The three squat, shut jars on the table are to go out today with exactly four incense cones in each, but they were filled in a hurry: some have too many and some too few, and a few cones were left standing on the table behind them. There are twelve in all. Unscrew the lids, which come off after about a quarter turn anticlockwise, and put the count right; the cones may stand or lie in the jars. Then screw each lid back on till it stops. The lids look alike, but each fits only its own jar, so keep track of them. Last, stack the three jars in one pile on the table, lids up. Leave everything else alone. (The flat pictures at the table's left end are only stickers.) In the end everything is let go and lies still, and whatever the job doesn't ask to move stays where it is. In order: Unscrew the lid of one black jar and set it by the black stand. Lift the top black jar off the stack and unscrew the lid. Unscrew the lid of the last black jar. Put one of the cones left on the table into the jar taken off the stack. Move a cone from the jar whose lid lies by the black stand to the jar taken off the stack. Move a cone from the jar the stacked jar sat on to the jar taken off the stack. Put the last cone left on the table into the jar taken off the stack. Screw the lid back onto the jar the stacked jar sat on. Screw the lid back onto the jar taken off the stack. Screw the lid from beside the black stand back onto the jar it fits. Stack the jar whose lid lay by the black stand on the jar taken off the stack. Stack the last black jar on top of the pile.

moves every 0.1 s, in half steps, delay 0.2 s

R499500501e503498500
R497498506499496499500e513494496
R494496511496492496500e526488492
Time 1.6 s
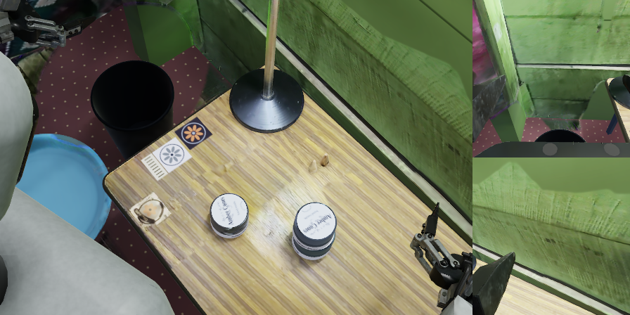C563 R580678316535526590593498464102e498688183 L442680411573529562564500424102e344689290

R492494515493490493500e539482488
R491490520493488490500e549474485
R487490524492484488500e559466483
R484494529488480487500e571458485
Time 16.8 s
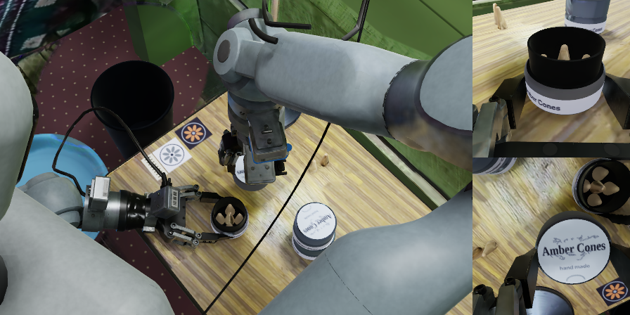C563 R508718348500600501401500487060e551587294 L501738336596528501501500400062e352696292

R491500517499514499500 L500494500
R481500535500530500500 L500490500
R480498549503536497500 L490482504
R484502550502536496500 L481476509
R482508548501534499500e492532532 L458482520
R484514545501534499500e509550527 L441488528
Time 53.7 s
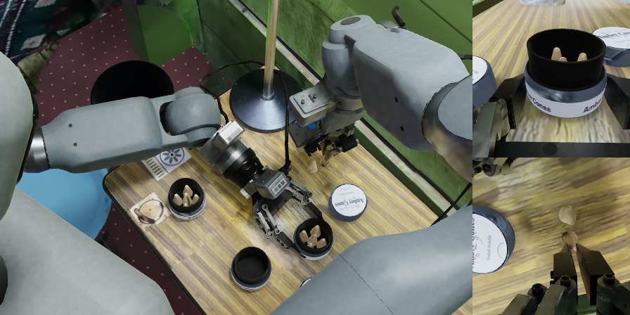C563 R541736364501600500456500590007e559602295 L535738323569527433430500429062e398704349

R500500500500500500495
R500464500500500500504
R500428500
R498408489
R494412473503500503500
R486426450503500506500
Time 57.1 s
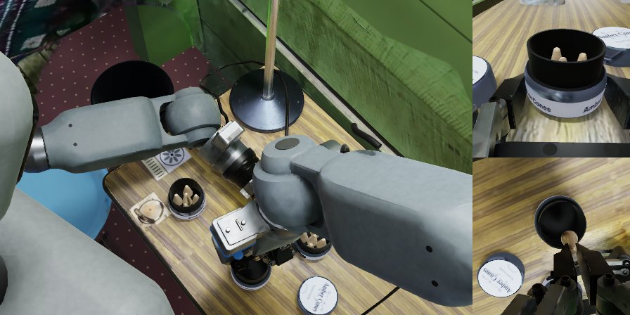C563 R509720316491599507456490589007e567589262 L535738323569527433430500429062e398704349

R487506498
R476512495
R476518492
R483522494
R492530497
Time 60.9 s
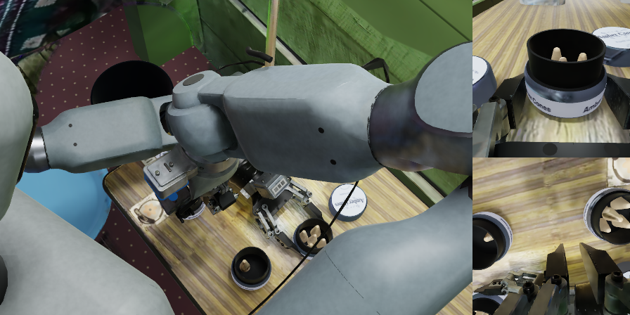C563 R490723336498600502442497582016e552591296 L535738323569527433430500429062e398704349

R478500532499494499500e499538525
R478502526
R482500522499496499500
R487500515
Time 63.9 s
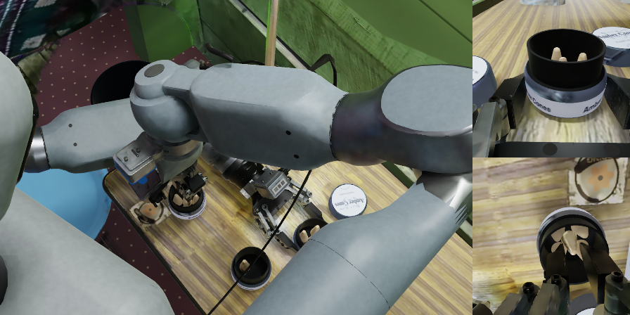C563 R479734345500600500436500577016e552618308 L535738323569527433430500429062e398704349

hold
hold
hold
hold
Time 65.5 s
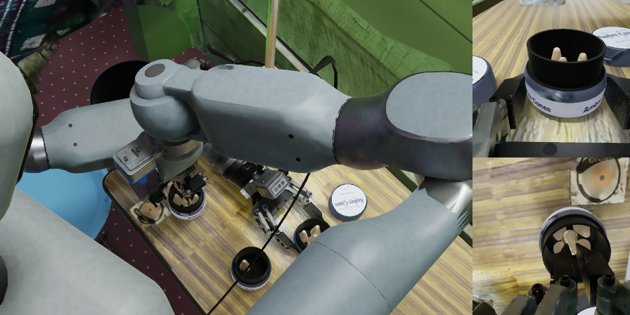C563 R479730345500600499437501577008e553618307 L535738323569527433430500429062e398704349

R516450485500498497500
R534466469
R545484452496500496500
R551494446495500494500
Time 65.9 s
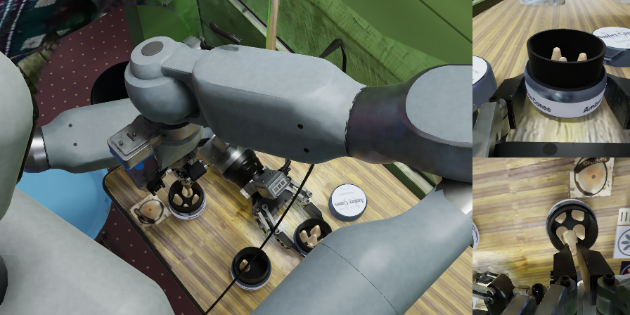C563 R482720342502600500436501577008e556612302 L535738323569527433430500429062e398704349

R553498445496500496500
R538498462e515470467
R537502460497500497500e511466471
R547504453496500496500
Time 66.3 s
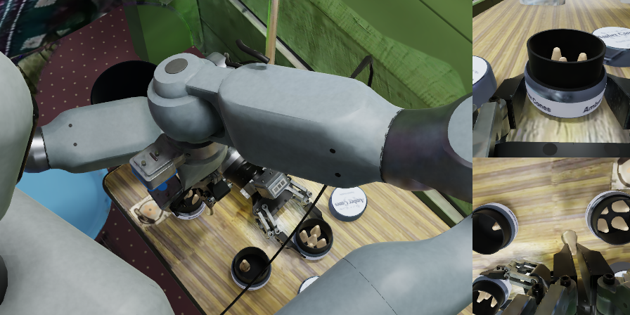C563 R491719333504600497437505577008e561608294 L535738323569527433430500429062e398704349

R553506448495500494500
R538504462
R529502467497500497500
R529502470e505476476
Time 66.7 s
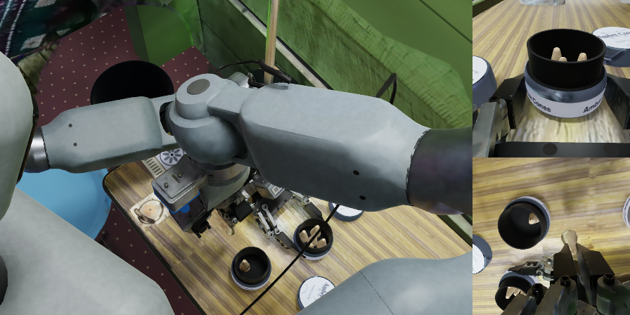C563 R499720326507600495437508577008e564604288 L535738323569527433430500429062e398704349

R528502471496500498500e504474477
R525502477
R519502482
R515500483499500499500
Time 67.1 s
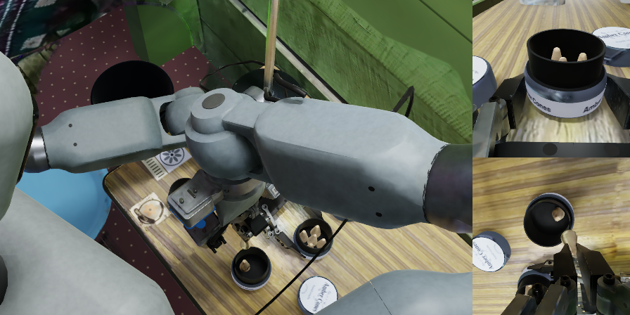C563 R504720320508599494437510577008e566601283 L535738323569527433430500429062e398704349

R512500486
R513500488
R513502488499500499500e499486493
R512502489e496486496
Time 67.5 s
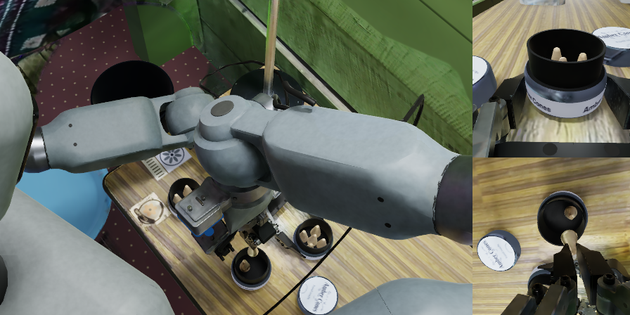C563 R507720317509599493437511577008e567600280 L535738323569527433430500429062e398704349

R507500490
R503500494
hold
hold
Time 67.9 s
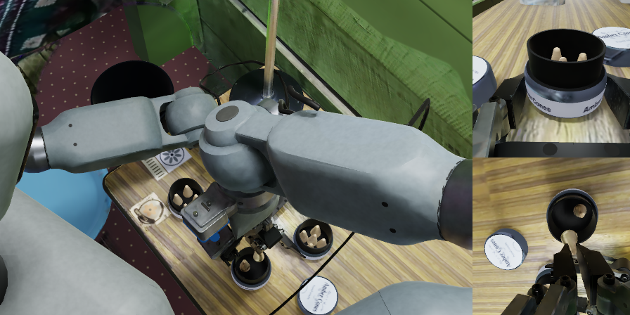C563 R509720316510599492437512577008e567598278 L535738323569527433430500429062e398704349

hold
R497506491
R494510481
R494516481
R493522487
R499532493
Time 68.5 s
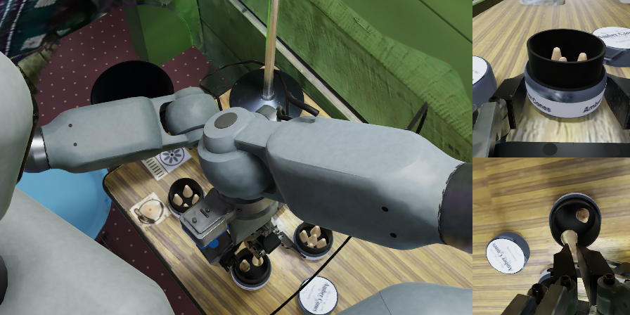C563 R508722314509599493437512577008e567599279 L535738323569527433430500429062e398704349

R500536494
R502534496
R501528499
R501522499
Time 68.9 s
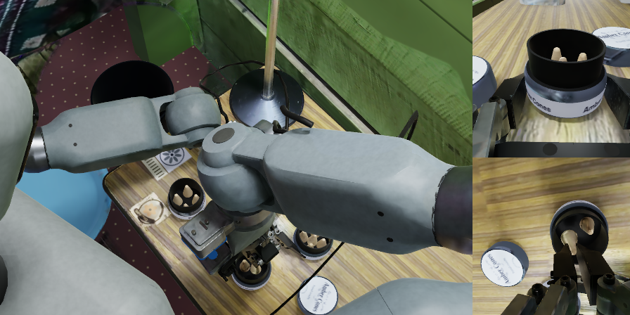C563 R508727312509599493437512577008e567602281 L535738323569527433430500429062e398704349

R501518501
R501516501
R503516500
R501518499
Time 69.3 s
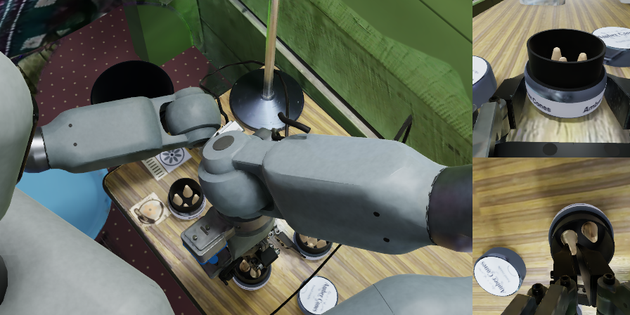C563 R508731312509599492437512577008e567604283 L535738323569527433430500429062e398704349

R501514501e494504514
R501508501
hold
hold
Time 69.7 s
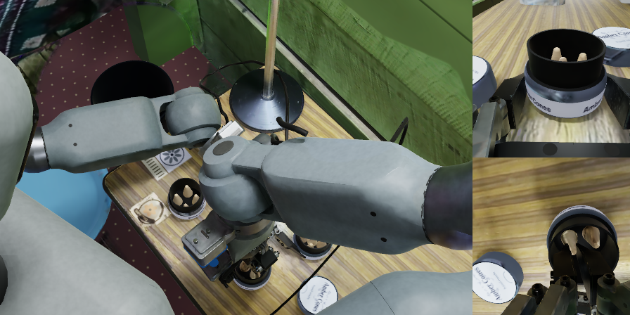C563 R508734312509599492437512577008e567606284 L535738323569527433430500429062e398704349

hold
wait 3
R500500500499500499514
R500500500499500499508
R500500500500500500505
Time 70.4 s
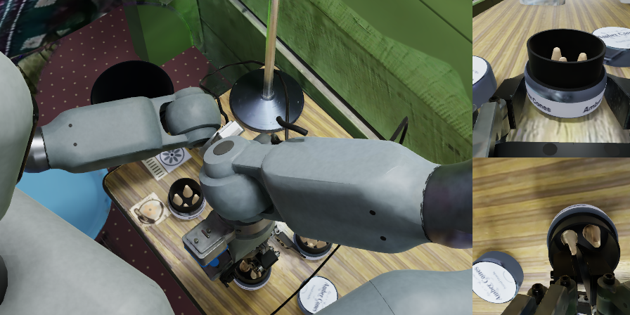C563 R508734312509599492437512577008e566605284 L535738323569527433430500429062e398704349

hold
hold
hold
R496466501
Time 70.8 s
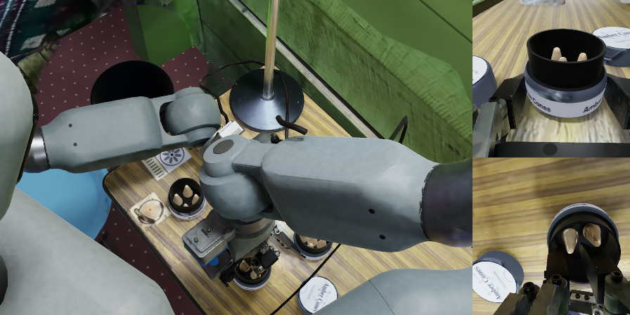C563 R508734312510599492437512577016e566605284 L535738323569527433430500429062e398704349

R493434504
R507436516504492502500
R521458522506486503500
R543474528504482504500
R558480536503480506500
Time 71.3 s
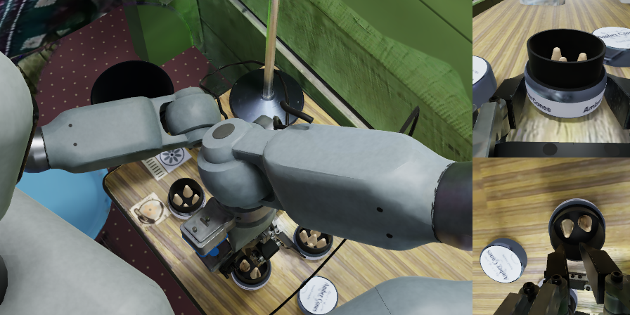C563 R508725314509599493434511575016e567600279 L535738323569527433430500429062e398704349

R553488530503486503500
R554496531503486503500
R554500531503482506500
R557502534504484504500
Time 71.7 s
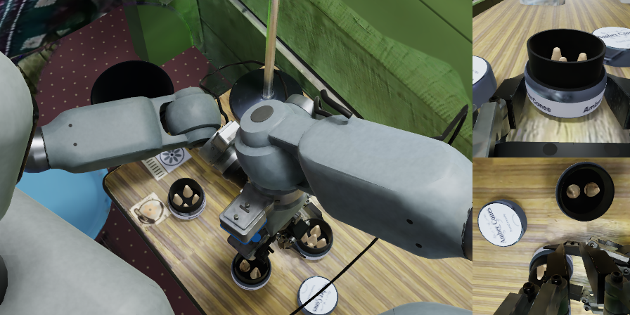C563 R517721319506600496424507565016e569597271 L535738323569527433430500429062e398704349

R535502519503492503500
R528504515501494501500
R528506515501490501500e502496493
R528508515503492503500
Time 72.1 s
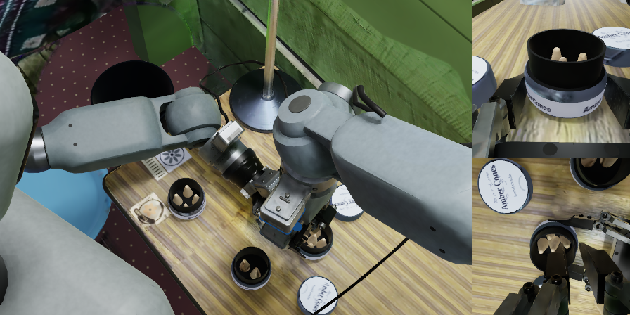C563 R526722324503600498418504557016e571598266 L535738323569527433430500429062e398704349

R524506511501494501500
R520504509501496501500
R517504509500496503500
R517506506500496503500
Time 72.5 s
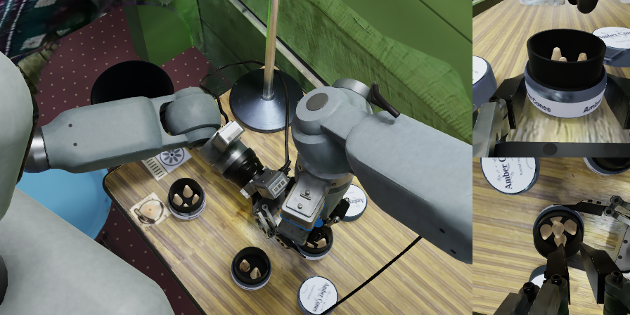C563 R530723327502600500414502551016e571598264 L535738323569527433430500429062e398704349

R515506508500496500500
R514506506500496500500
R510504505
R506502500
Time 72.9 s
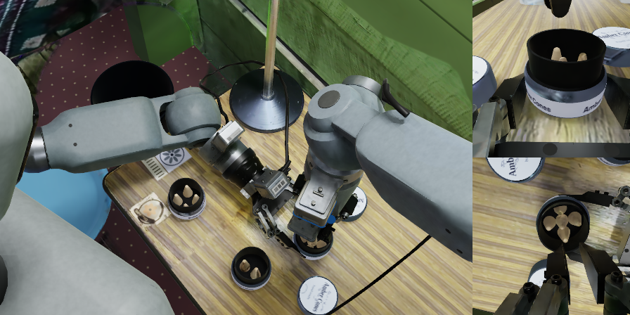C563 R533723328501600500413501548016e572599263 L535738323569527433430500429062e398704349

hold
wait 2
R499506490500492500500
R496512479500484500500
R492520477499482501500
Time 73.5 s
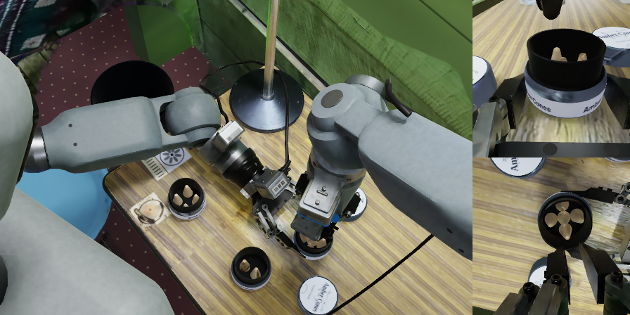C563 R534724329501600500412501547016e572600263 L535738323569527433430500429062e398704349

R492522483499484501500
R495526491499492501500
R496528496
R499526499
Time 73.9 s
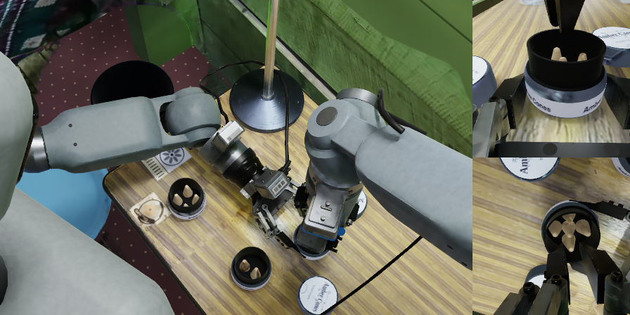C563 R533727326501600501407501537016e573601262 L535738323569527433430500429062e398704349

R501520499e497496514
R501516499e494492514
R503514500
R503514503
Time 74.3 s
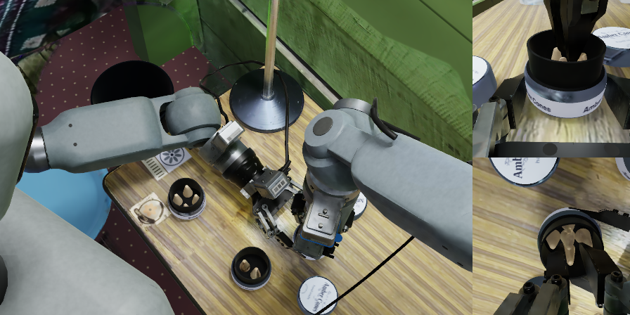C563 R533732325500600500407500536016e573603265 L535738323569527433430500429062e398704349

R500516500
R500512500
R500506500
hold
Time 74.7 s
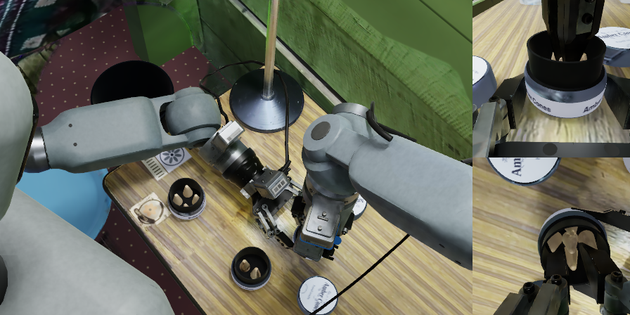C563 R533734325501600500407501536016e573603266 L535738323569527433430500429062e398704349

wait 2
R501500501500500500494
R500500500500500500494
R500500500500500500492
R500500500500500500493
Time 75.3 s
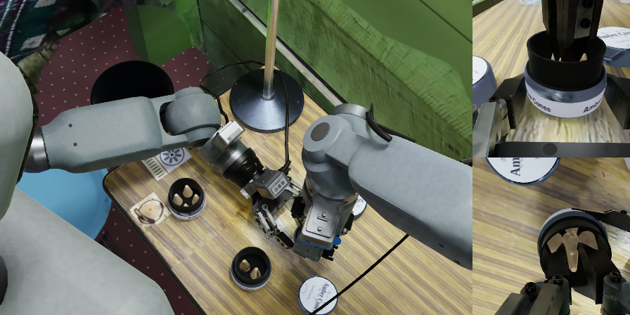C563 R533735325501600500407501537013e573604267 L535738323569527433430500429062e398704349

R500500500500500500494
R500500500500500500495
R500500500500500500495
R500500500500500500495
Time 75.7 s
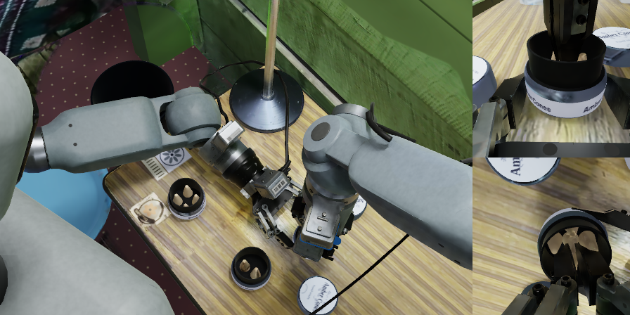C563 R533735325501600500407501537007e572603266 L535738323569527433430500429062e398704349

R500474500500500500504
R500448500
R500432503
R500430503
R486446497503504500500
R472462493503510500500e486462497
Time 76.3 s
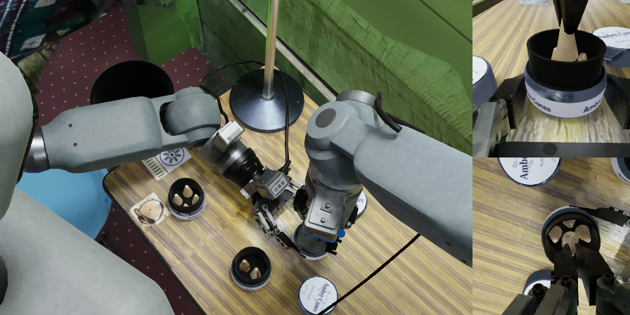C563 R533726325500600499407501537007e572598263 L535738323569527433430500429062e398704349

R447482481500516500500e484468515
R437494477499518499500
R434500471500516500500
R458498482500508500500
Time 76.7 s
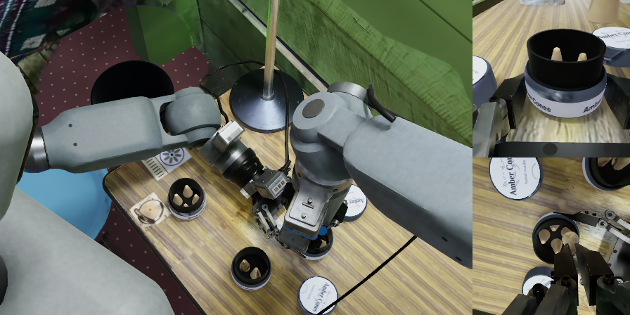C563 R526720323501600501411500546007e569592262 L535738323569527433430500429062e398704349

R465500483499506501500
R466502488500508500500
R464504485500508500500
R469502488499506501500
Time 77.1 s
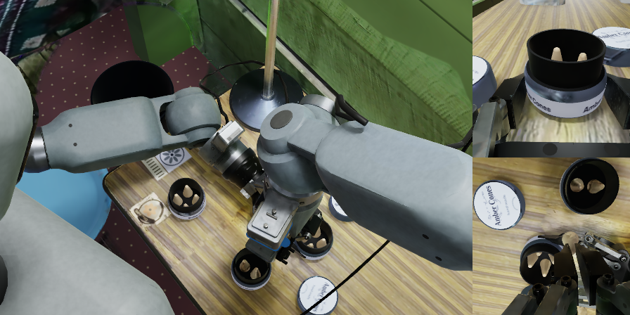C563 R518720320501600501415500553007e568591266 L535738323569527433430500429062e398704349

R476500489499506501500
R482500492
R482500492500504500500
R482500492
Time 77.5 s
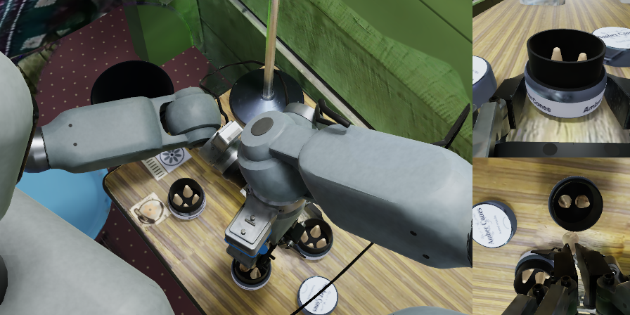C563 R512720318501600500418500557007e567592269 L535738323569527433430500429062e398704349

R482500492500502500500
R485500492500504500500
R489500494
R494500497
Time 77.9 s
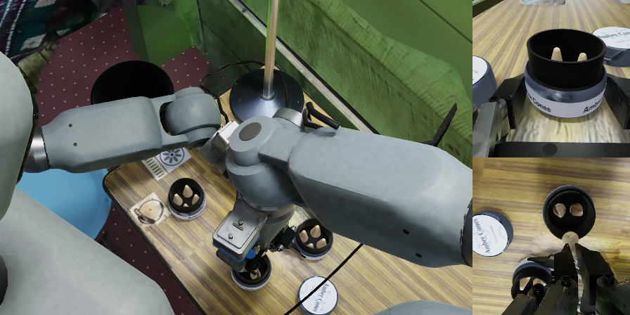C563 R509721317501600501419500559007e567592271 L535738323569527433430500429062e398704349

hold
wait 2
R495512494
R492526491
R493538493
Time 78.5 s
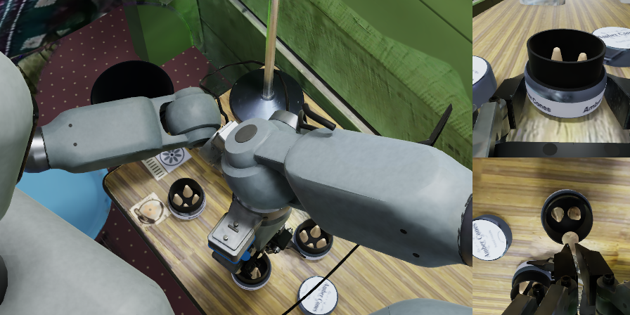C563 R508721316501600501420500560007e567592272 L535738323569527433430500429062e398704349

R499540496
R501536499
R501528499
R501522501
